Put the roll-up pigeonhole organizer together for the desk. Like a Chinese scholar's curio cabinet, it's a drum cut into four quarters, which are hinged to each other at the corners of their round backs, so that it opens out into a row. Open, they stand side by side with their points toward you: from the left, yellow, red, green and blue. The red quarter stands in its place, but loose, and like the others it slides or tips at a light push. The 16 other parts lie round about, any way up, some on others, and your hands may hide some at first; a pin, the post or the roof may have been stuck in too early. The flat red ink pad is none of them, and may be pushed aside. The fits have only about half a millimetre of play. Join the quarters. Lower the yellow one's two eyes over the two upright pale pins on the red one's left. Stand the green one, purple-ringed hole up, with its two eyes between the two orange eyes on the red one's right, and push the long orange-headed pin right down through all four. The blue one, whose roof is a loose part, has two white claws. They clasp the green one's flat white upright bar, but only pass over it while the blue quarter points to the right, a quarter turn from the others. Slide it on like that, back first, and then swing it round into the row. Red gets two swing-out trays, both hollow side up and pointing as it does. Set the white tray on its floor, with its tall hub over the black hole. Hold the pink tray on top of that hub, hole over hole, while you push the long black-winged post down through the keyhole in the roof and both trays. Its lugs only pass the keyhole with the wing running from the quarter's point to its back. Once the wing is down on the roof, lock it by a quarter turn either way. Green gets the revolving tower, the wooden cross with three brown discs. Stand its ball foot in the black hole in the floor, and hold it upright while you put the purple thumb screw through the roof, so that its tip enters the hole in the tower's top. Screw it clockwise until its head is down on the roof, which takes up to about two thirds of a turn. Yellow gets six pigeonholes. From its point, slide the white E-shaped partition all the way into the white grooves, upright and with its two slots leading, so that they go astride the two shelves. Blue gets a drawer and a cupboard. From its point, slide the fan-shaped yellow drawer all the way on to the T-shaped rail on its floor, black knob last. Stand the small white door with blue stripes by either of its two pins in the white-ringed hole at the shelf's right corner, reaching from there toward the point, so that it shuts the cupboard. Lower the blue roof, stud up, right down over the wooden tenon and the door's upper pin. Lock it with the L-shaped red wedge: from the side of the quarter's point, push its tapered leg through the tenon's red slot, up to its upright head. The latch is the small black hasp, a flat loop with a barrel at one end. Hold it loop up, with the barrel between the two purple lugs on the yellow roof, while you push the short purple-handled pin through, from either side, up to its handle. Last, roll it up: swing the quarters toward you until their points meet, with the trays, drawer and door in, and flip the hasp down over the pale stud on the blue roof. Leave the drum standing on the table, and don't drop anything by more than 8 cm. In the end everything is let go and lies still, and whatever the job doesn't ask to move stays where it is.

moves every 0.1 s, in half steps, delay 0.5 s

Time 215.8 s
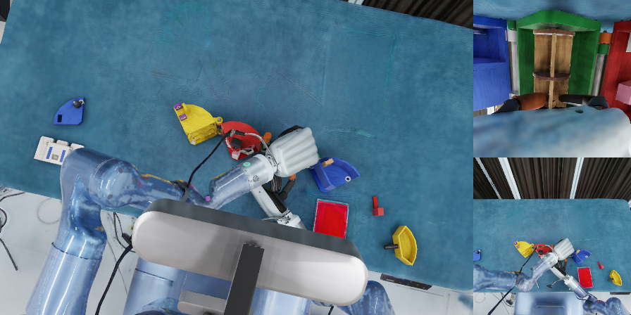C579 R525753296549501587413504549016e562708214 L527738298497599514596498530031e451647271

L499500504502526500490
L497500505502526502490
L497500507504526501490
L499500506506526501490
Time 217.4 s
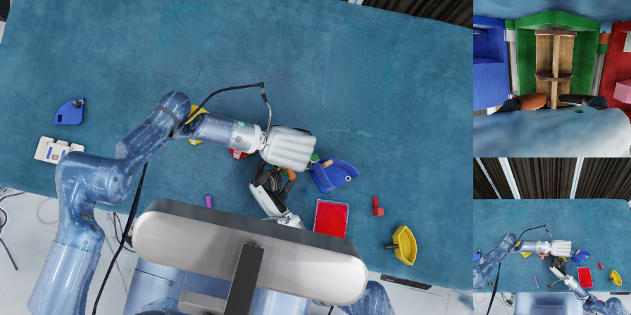C579 R525753296549501587413504549016e562708214 L527739299507599512593498463031e448658273

L500500498500500500527
L500500498500500500522
L498500500500500500506
hold
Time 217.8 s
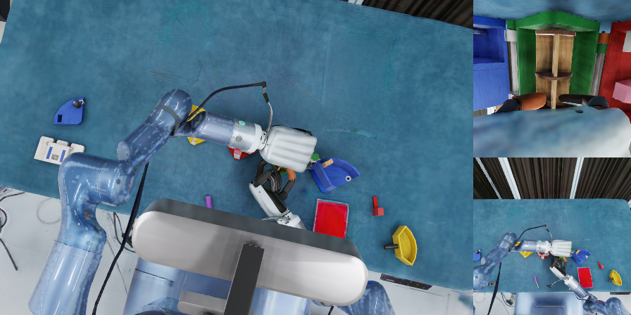C579 R525753296549501587413504549016e562708214 L527739299507599512592498462031e448659272

hold
hold
hold
hold
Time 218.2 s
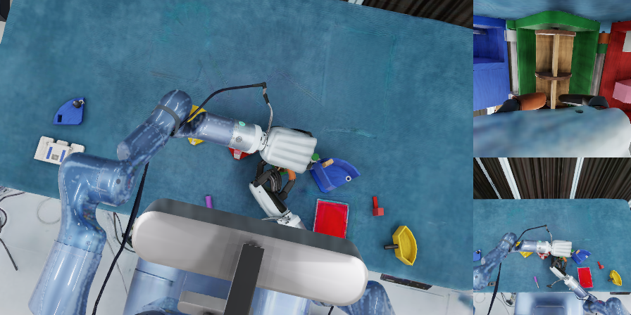C579 R525753296549501587413504549016e563708214 L527739298508599512592498461045e448658272

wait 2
R493500487 L500486500
R486500473 L500474498
R484496465501500496500 L496466499
R486492464504500491500 L492466500500496500500
R491490471507500486500 L484468502500492498500
R495488477509498484500 L478470501497492497500
R500486484510498481500 L457476501494486493500
R503484487512498479500 L444478505496480491500
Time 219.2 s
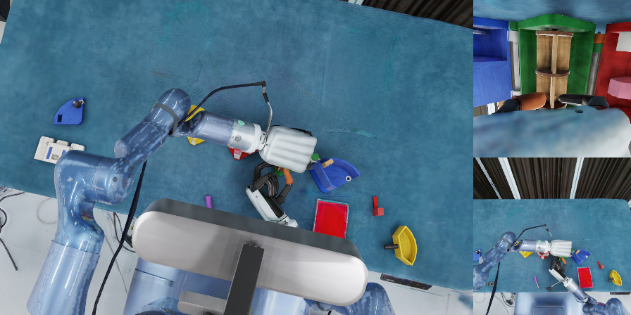C579 R523752292549500587413505549016e563708213 L527736298508599512592498461045e447655273

R506480490515498474500 L411486504491468488500
R508478492517498467500 L391488506490460484500
R510474492520498461500 L374494506486452483500
R510470490523496458500 L374490504485452479500
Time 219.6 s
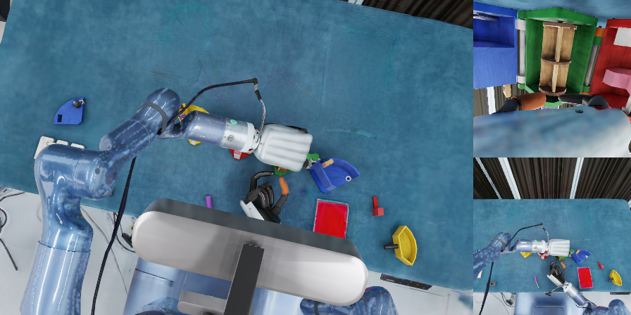C579 R520750287548490587414511549016e565708212 L523730298509599512594496465045e442648274

R508470488523496458500 L374490504485452479500e378516468
R505470487525496457500 L376490505487450478500e386522458
R503472485527494455500 L378492505487450478500
R503472485529492455500 L380492503486450476500
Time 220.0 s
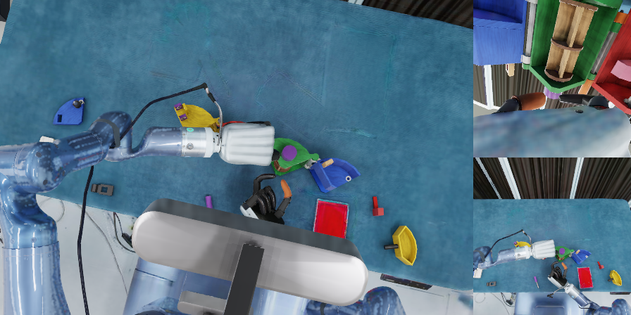C579 R521745284543470585417523550016e569706212 L505727299516598512598485487045e424643274

R500474482529492455500 L378492505489448478500
R498474480530492452500 L378494505489448478500
R495476477534490451500 L378494505489450478500
R494478475536488451500 L376496503489450478500
